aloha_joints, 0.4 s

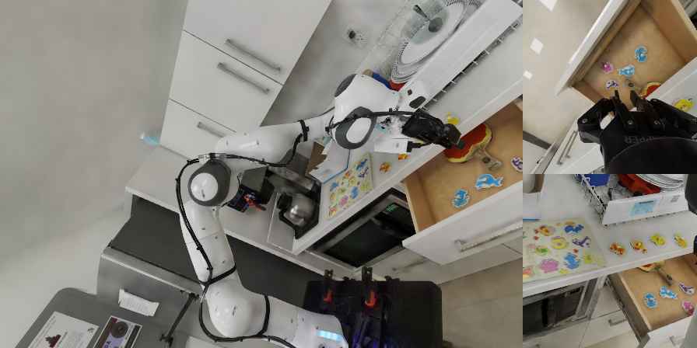R joints -15 44 -24 -100 24 142 -19, 525 -402 34, 0 -3 -100, 55 83 -3, 32. Camera -26 -774 567, 49 86 -16, 31 -34 -89
[-0.262, 0.776, -0.422, -1.751, 0.417, 2.479, -0.333, 0.36]

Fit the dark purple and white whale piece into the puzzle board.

[-0.377, 0.994, -0.362, -1.527, 0.481, 2.469, -0.343, 0.37]
